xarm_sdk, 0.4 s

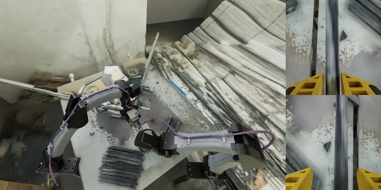R 123 -63 101, 47 35 -81, 59 -81 -1, 49. L 230 4 97, -47 -32 -82, -57 82 1, 16. Camera -128 -54 804, 62 1 -78, 3 -100 1
right.set_servo_cartesian([122.5, -62.7, 101.1, -179.2, -35.5, 35.4])
right.set_gripper_position(445)
left.set_servo_cartesian([230.0, 3.6, 97.3, 179.0, -34.7, -144.5])
left.set_gripper_position(143)

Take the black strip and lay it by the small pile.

right.set_servo_cartesian([124.5, -67.7, 92.8, -180.6, -34.6, 35.6])
right.set_gripper_position(80)
left.set_gripper_position(0)
